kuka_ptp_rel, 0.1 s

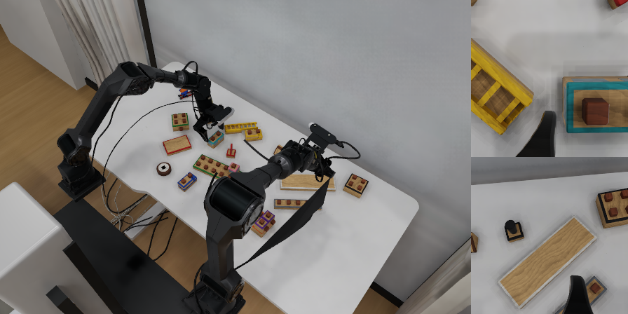R joints 0 92 -62 1 22 5, 437 -278 265, 66 3 -75, -3 -100 -6, 47. L joints -12 137 -99 -16 52 86, 447 157 48, -1 -26 -97, -100 -3 2, 78. Camera -242 -561 1182, 46 40 -79, 66 -75 0

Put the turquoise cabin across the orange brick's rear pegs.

R: GRIP(46.4)
L: PTP_REL {A1 -0.22, A2 0.87, A3 -0.16, A4 -0.16, A5 -0.73, A6 0.05}
L: GRIP(77.8)
